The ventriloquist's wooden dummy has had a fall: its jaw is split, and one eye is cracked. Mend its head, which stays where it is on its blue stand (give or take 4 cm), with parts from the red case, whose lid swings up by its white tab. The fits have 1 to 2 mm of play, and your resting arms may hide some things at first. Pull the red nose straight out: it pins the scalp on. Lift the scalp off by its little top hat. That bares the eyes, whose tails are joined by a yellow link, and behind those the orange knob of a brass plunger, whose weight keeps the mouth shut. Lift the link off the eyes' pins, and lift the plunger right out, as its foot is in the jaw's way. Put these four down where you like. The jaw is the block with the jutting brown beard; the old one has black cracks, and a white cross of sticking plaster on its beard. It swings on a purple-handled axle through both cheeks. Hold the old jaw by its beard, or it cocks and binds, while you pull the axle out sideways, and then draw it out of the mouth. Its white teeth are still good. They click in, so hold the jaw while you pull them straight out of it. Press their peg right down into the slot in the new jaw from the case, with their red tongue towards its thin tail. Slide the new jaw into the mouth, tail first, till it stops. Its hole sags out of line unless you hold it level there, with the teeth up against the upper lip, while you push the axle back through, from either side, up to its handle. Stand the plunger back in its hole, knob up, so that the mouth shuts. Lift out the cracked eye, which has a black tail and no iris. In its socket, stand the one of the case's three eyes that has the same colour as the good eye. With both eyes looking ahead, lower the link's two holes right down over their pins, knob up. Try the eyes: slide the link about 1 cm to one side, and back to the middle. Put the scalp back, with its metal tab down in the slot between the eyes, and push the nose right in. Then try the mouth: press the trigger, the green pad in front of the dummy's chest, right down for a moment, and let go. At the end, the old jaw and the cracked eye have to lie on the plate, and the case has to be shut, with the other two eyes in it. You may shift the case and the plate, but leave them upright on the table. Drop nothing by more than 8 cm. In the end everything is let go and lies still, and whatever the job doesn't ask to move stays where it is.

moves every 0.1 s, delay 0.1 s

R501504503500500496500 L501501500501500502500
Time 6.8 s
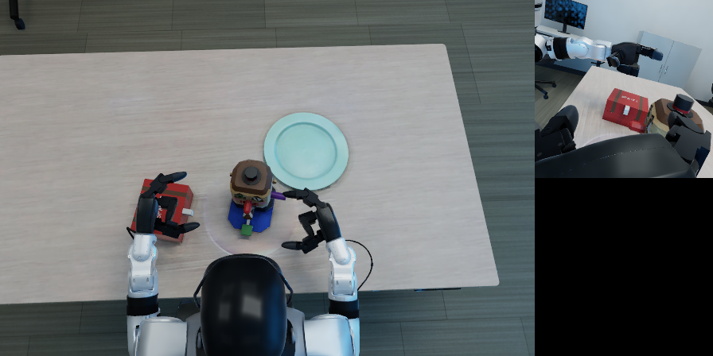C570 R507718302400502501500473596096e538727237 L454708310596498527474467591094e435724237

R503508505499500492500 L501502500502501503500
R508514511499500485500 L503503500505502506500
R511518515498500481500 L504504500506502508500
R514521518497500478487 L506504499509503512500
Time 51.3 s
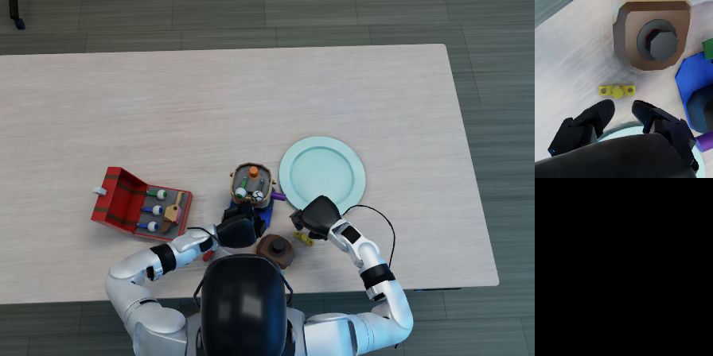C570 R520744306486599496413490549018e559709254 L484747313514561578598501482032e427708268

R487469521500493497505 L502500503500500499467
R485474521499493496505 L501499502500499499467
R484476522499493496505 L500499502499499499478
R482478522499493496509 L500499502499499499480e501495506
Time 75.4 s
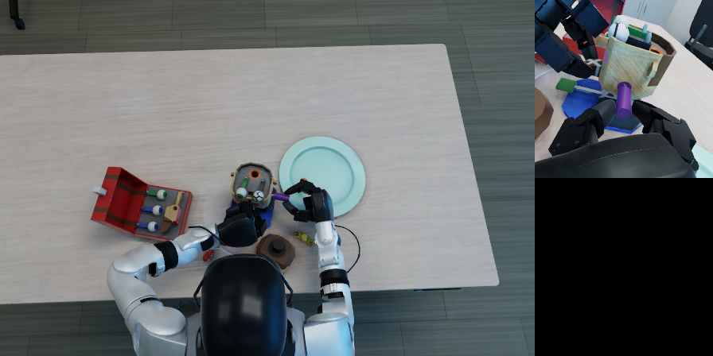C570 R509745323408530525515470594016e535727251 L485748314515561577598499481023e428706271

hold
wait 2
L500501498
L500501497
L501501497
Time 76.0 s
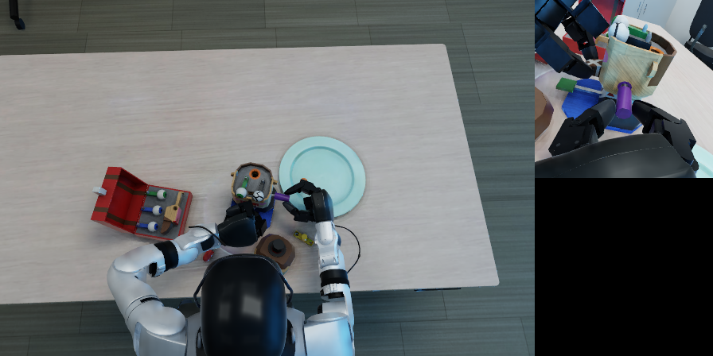C570 R509745323408530525515470594016e535727251 L485748314515561578598499482023e428706271

L501501497
L501501497
L501501497
L501501497
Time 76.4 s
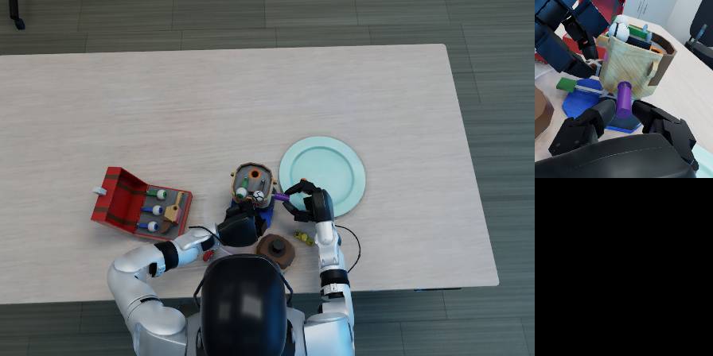C570 R509745323408531524515470594016e535727251 L485748314514562578598500482023e428706271

L500501498
L500501498
L500501498
L500501498
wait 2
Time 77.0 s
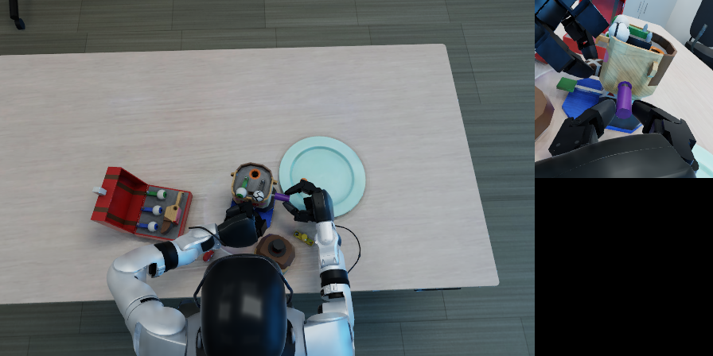C570 R509745323408531524515470594016e536727251 L485748313514562578598500482023e428706271

hold
R501499500
R502499501
R505499500
R508500499
R509500499
R509500499
R509500499
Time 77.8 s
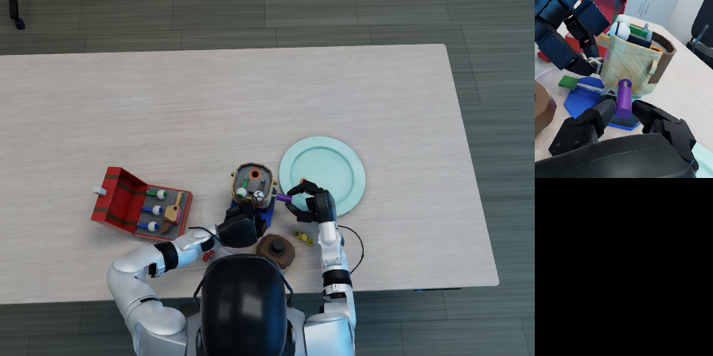C570 R511745322408531523514470594016e536726251 L485748313514562578598500482023e428706270

R509500499
R510500499
R511500499
R510500499
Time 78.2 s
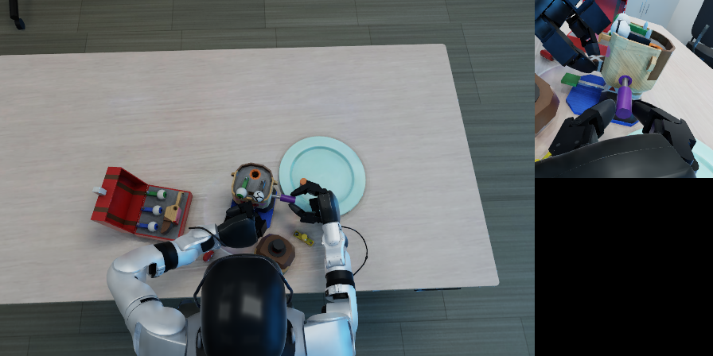C570 R514745322408531523514470594016e538726251 L485748313514562577598500482023e428706270

R510500499
R511499499
R511499499
R511499499
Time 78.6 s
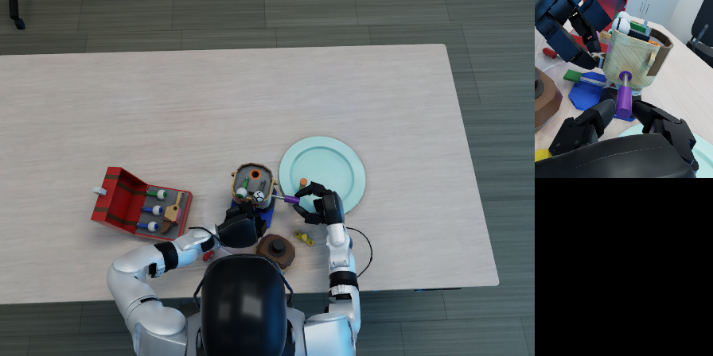C570 R516746321408531523514470594016e539726250 L485748313514562577598500482023e428706270

R510499499
R510499499
R510499499
R511499499
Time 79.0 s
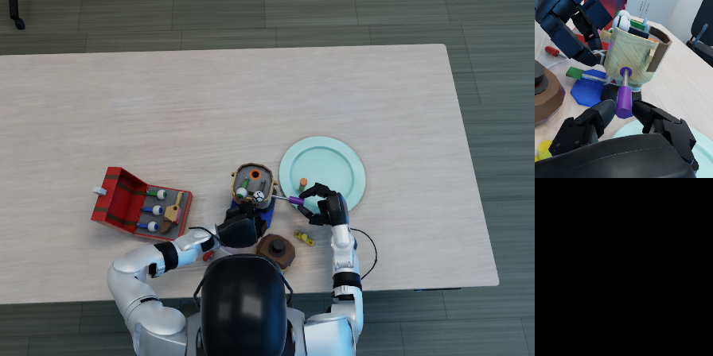C570 R519746321408531523514470594016e540725250 L485748313514562577598500482023e428706270

R510499499
R510499499
R510499499
R510499499
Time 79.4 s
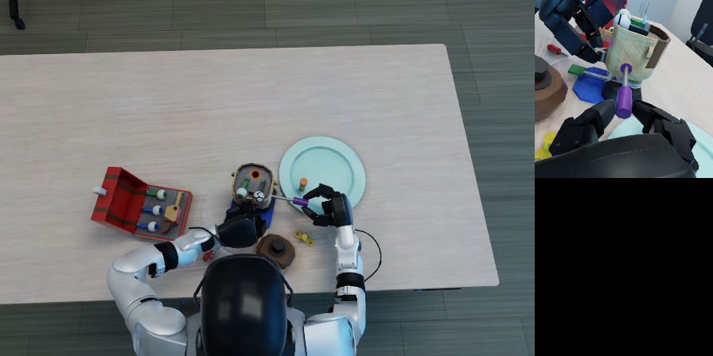C570 R522746320408531523514471595016e541725250 L485748313514562577598500482023e428706270

R510498499
R510498499
R510498499
R507498500
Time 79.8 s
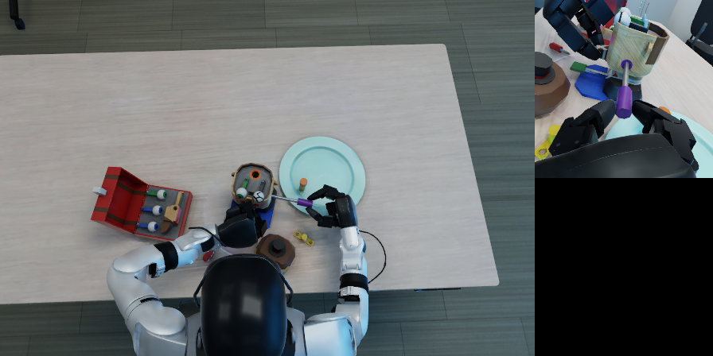C570 R525746319408531523514471595016e542725250 L485748313514562577598500482023e428706270

R504498501
R503498501
R503498501
R503498501
R503498501
R502498501
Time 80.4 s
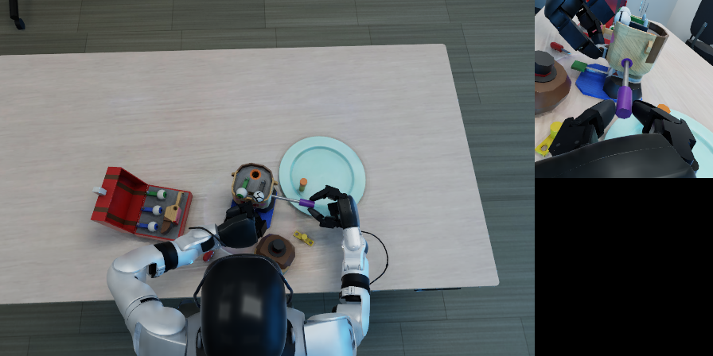C570 R525746319408531524514471595016e542724250 L485748313514562577598500482023e428706270

R501498501
R501498501
R501498501
R501499501
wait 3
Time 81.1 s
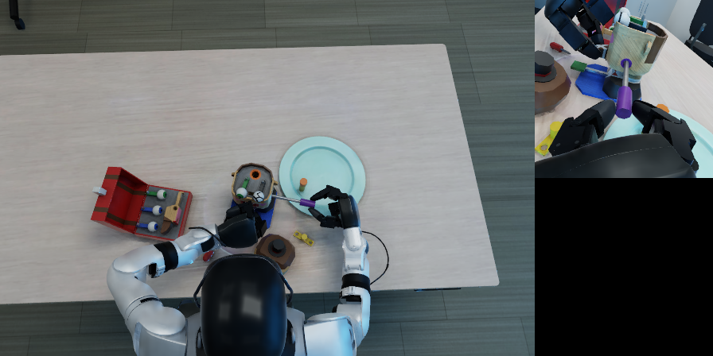C570 R525746319408530524514470594016e543724250 L485748313514562577598500482023e428706270

hold
L500501501
hold
L499501498
L499500494
L499500493
